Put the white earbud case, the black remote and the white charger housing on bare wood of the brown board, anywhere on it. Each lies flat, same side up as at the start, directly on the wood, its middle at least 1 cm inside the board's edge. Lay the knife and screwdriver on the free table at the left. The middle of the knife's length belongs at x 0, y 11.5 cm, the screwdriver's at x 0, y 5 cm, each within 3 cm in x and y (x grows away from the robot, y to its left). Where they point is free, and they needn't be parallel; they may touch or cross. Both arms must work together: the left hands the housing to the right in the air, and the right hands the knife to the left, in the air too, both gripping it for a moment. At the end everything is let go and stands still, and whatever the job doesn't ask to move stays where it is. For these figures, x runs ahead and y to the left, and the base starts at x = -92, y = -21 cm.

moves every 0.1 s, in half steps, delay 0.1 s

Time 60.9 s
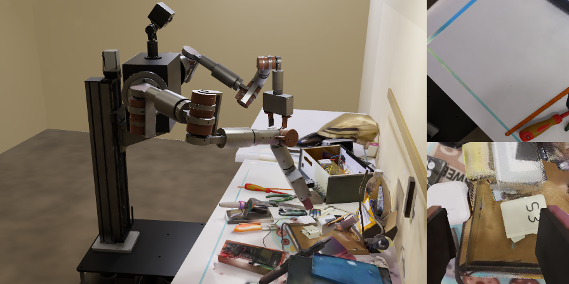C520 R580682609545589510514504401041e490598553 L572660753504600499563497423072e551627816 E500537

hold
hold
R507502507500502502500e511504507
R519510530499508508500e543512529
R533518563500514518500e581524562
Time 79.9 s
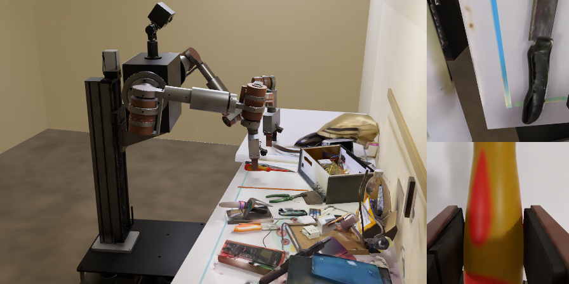C520 R544687708508600499497499400026e532610631 L571681772500600499462500408072e538657826 E500537

R501492506 L512486503e519478512
L502500504
hold
hold
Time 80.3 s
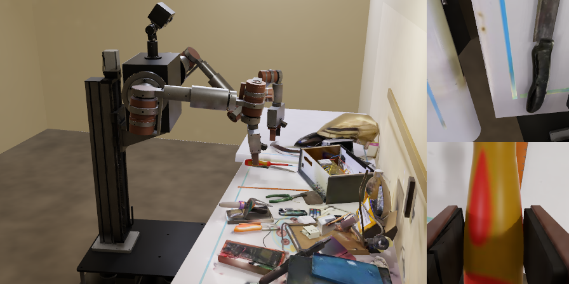C520 R544685709509600499499499400026e531609634 L572679772499600499461499408072e542652826 E500537

R508504517e499510512
R520518556504500498490e493536549
R525538596506500495490e483560584
R513554613e470574612
R492562610500500504490e457574616
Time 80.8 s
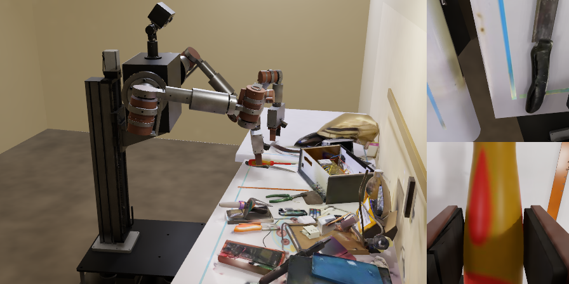C520 R549690723512599501499501400026e529617645 L572679771499600499461499408072e542652825 E500537

R476560587499500506490e455562600
R478540551496500504490e467538564
R486516520e487514526
R495504507
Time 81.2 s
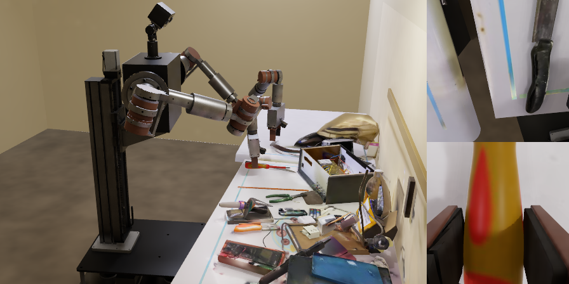C520 R546701738510600499499499400026e522628663 L572679771499600499461499408072e542652825 E500537

hold
hold
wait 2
R500510500
R500518500
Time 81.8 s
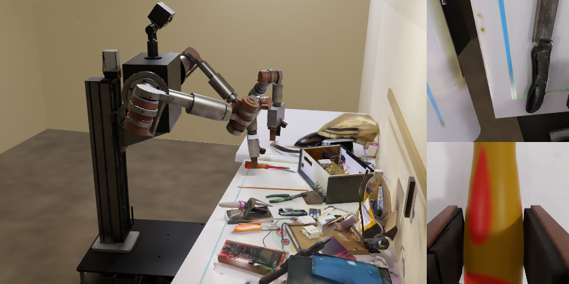C520 R546701738509600499499499400026e521628663 L572679771499600499461499408072e542652825 E500537

R498520500
R498522500500500502490
R498516500
R498512500
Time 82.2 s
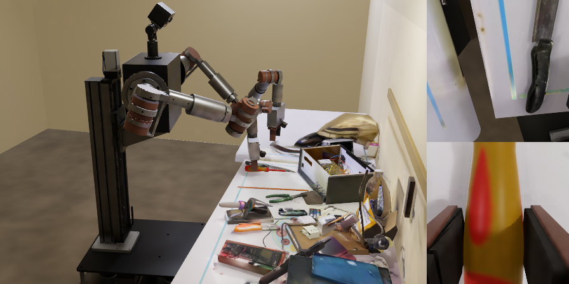C520 R546705738509600499499499400026e521630664 L572679771499600499461499408072e542652825 E500537

R500510500
R500510500
R500510500
R500510500
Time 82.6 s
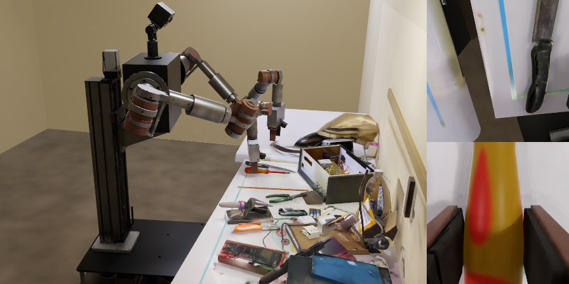C520 R546707738509600499499499400026e520631664 L572679771499600499461499408072e542652825 E500537

R500506500500500500518
R498502500500500500518
R500500500500500500513
hold
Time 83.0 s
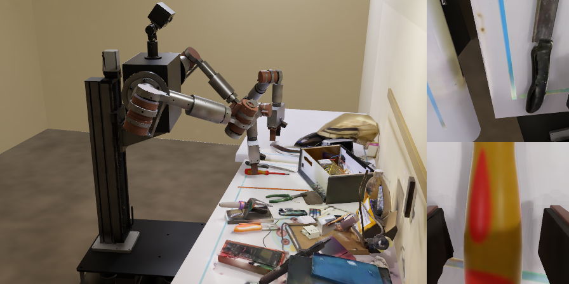C520 R546708738509600499499499400044e520631664 L572679771499600499461499408072e542652825 E500537

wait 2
R498492500
R498484500
R500468500
R502454500
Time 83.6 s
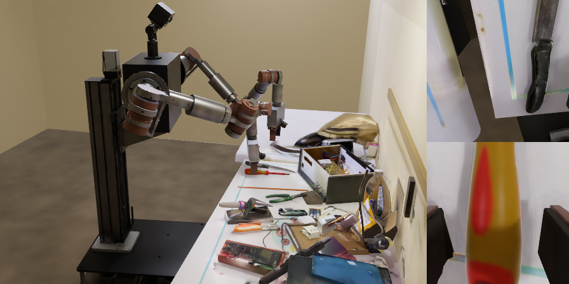C520 R546705738509600499499499400044e521630663 L572679771499600499461499408072e542652825 E500537

R496436482502500500529
R488426465502500500529
R487424457500498498509
R487424457
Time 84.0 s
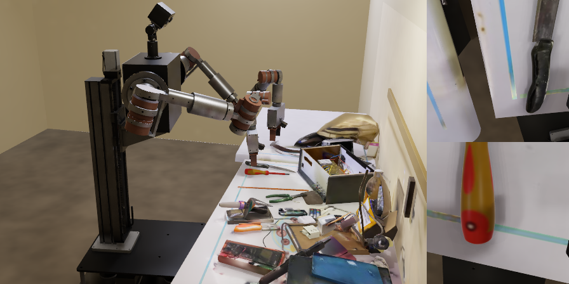C520 R544692733508600500500500400073e524625658 L572679772499600499461499408072e542652826 E500537

R487424459
R489424459
R495454474
R501488494
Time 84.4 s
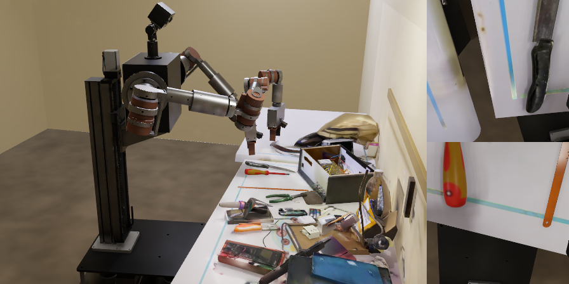C520 R541676725509600499500499400073e528619650 L572679772499600499461499408072e542652826 E500537

hold
hold
R512504497500508502500e500500498
R540512483500526504500e503500490
R576522463500548504500e506498477
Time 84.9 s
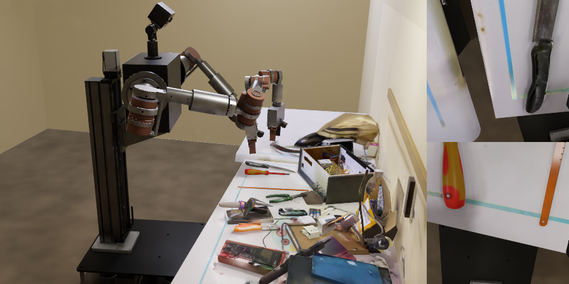C520 R543676723508600499495500400073e529618648 L572679772499600499461499408072e542652826 E500537

R608530438500568504500e506496467
R629538411500584504500e508496461
R640544382500596502500e507496455
R637546356498600502500e507494453
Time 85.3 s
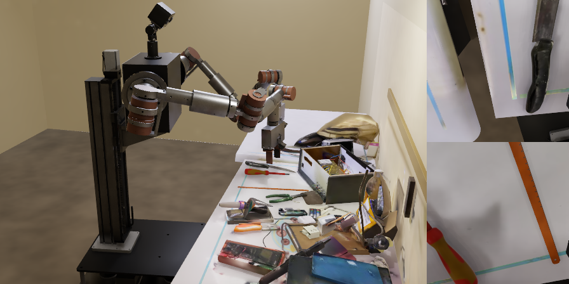C520 R571685705504600496434500424073e530617641 L572679772499600499461499408072e542652826 E500537

R628548333498602502500e505492453
R608546327496598500500e503494455
R584540328494590499500e502494462
R558532347496574498500e502494462
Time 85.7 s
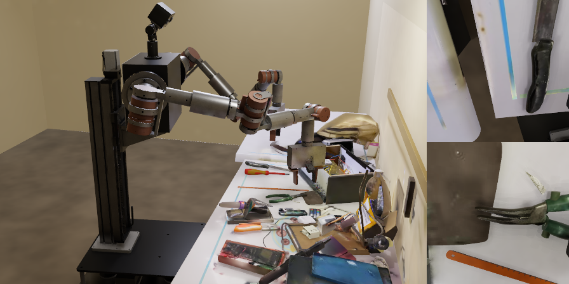C520 R595695669500600492401499490073e531616632 L572679772499600499461499408072e542652826 E500537

R535524379496554498500e501496472
R516514430496534498500e500498486
R500500500500500500500 B500500500
R500500500500500500500 B500500500
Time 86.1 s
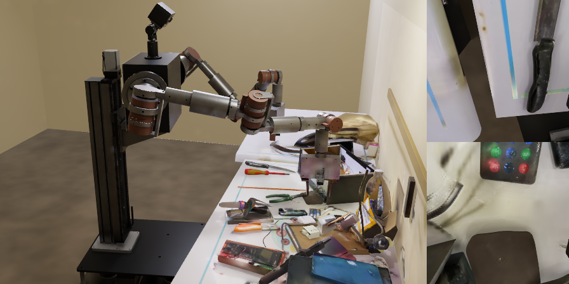C520 R598696656499600491400499506072e531615629 L572679772499600499461499408072e542652826 E500537

R512508481500516498500
R504506479498508500500
hold
hold
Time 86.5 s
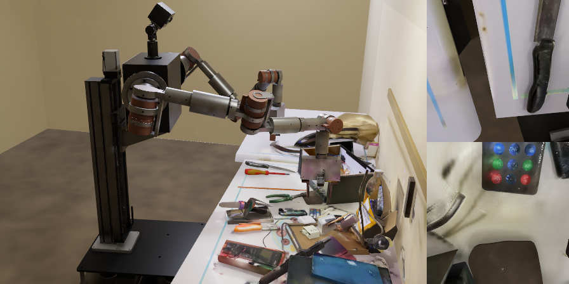C520 R600697655499600491401501513072e531615628 L572679772499600499461499408072e542652826 E500537

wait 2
R496508502502498500500e499510494
R487522505504498502500e494532485
R482534502506502503500e490552479
R487536493506504501500e487560477
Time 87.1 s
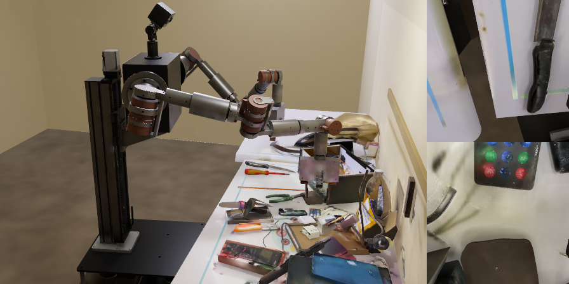C520 R598699656499600493401500512072e530619626 L572679772499600499461499408072e542652826 E500537

R492528485506506497500e485556473
R496518484504506498500e490538479
R499508490e495516494
hold
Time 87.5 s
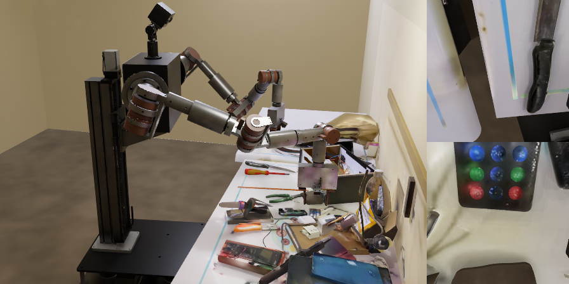C520 R597704654500600496401500516072e528628622 L572679772499600499461499408072e542652826 E500537

hold
hold
hold
R500502498500500500479
R502506498500500500479
